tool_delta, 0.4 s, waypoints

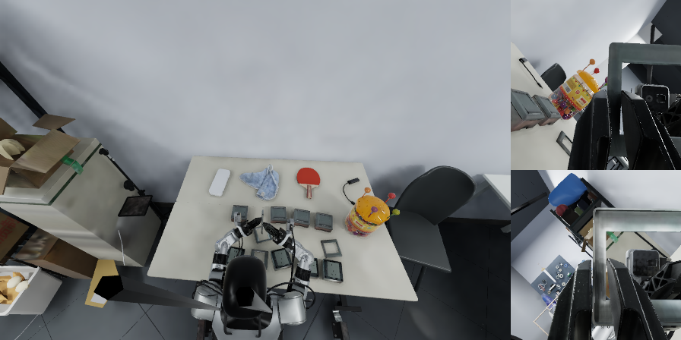R 42 796 375, -80 -39 46, 3 73 68, 9. L 25 852 429, 84 -39 38, -3 -73 -68, 9. Camera 1033, 0 76 65, 100 0 0

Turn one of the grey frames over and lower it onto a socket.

R500500500500499500520 L498500500500499500496
